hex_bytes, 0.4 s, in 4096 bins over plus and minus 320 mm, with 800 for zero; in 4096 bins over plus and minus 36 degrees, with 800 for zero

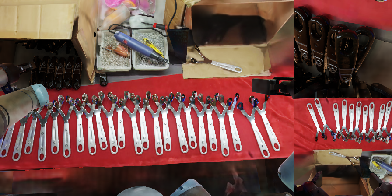R 290 475 219, 2 88 47, -100 1 1, 88. L -474 846 469, 22 74 63, -92 37 -13, 27. Camera 892, 0 93 36, 100 0 0

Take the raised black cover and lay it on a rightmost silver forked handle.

8008008008008008000007D97CF77F6D480D946FFF
